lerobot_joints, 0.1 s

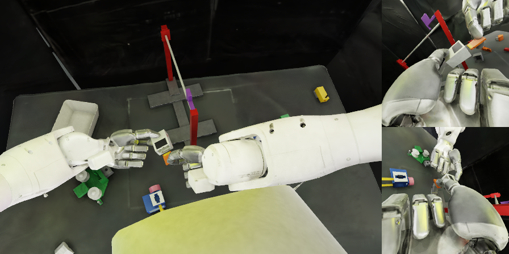R joints 111 -31 -34 117 72 -46 1, 368 52 183, 24 91 -34, 18 30 94, 2, tips -42 -91 191, -40 -97 191, -27 -77 97, -7 -79 92, 11 -86 82. L joints 100 -40 -50 79 54 33 -29, 432 73 179, -12 -95 27, -16 -25 -95, 25, tips -47 76 195, -48 112 195, -27 78 98, -5 80 94, 13 86 84. Camera 171 32 800, 41 -7 -91, -17 -99 0
{"right_j1.pos": 110.5, "right_j2.pos": -31.3, "right_j3.pos": -34.4, "right_j4.pos": 117.3, "right_j5.pos": 71.6, "right_j6.pos": -45.7, "right_j7.pos": 1.1, "right_grip.pos": 2, "right_thumb_x.pos": -42.4, "right_thumb_y.pos": -90.7, "right_thumb_z.pos": 191.2, "right_index_x.pos": -40.1, "right_index_y.pos": -96.7, "right_index_z.pos": 190.6, "right_middle_x.pos": -27.2, "right_middle_y.pos": -76.9, "right_middle_z.pos": 96.6, "right_ring_x.pos": -7.4, "right_ring_y.pos": -79.2, "right_ring_z.pos": 91.6, "right_little_x.pos": 11.3, "right_little_y.pos": -86.3, "right_little_z.pos": 81.5, "left_j1.pos": 100.3, "left_j2.pos": -39.5, "left_j3.pos": -49.9, "left_j4.pos": 79.4, "left_j5.pos": 54.3, "left_j6.pos": 32.6, "left_j7.pos": -29.1, "left_grip.pos": 26, "left_thumb_x.pos": -47.3, "left_thumb_y.pos": 76.2, "left_thumb_z.pos": 194.8, "left_index_x.pos": -48.3, "left_index_y.pos": 112.2, "left_index_z.pos": 194.9, "left_middle_x.pos": -26.6, "left_middle_y.pos": 77.9, "left_middle_z.pos": 98.5, "left_ring_x.pos": -5.5, "left_ring_y.pos": 79.5, "left_ring_z.pos": 93.5, "left_little_x.pos": 12.5, "left_little_y.pos": 85.5, "left_little_z.pos": 84.1}

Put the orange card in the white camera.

{"right_j1.pos": 113.3, "right_j2.pos": -29.2, "right_j3.pos": -37.2, "right_j4.pos": 116.5, "right_j5.pos": 73.9, "right_j6.pos": -43.1, "right_j7.pos": 1.1, "right_grip.pos": 0, "right_thumb_x.pos": -42.7, "right_thumb_y.pos": -90.2, "right_thumb_z.pos": 191.5, "right_index_x.pos": -40.2, "right_index_y.pos": -96.9, "right_index_z.pos": 190.8, "right_middle_x.pos": -27.2, "right_middle_y.pos": -76.9, "right_middle_z.pos": 96.6, "right_ring_x.pos": -7.5, "right_ring_y.pos": -79.2, "right_ring_z.pos": 91.5, "right_little_x.pos": 11.3, "right_little_y.pos": -86.3, "right_little_z.pos": 81.5, "left_j1.pos": 100.3, "left_j2.pos": -39.5, "left_j3.pos": -49.9, "left_j4.pos": 79.4, "left_j5.pos": 54.3, "left_j6.pos": 32.6, "left_j7.pos": -29.1, "left_grip.pos": 0, "left_thumb_x.pos": -47.3, "left_thumb_y.pos": 76.0, "left_thumb_z.pos": 194.9, "left_index_x.pos": -48.2, "left_index_y.pos": 111.9, "left_index_z.pos": 194.8, "left_middle_x.pos": -26.6, "left_middle_y.pos": 77.9, "left_middle_z.pos": 98.5, "left_ring_x.pos": -5.4, "left_ring_y.pos": 79.5, "left_ring_z.pos": 93.6, "left_little_x.pos": 12.5, "left_little_y.pos": 85.5, "left_little_z.pos": 84.1}
